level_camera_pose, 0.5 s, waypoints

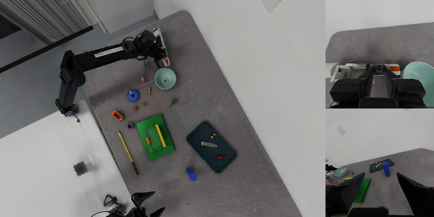R -24 757 -329, 85 12 52, 47 27 -84, 86. L 9 855 394, 68 70 19, 28 -1 -96, 20. Camera 936, 0 99 11, 100 0 0
R494689168585512552547527416086 L502714349568570519528499404020

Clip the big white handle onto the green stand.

L503710350570567522530500405000
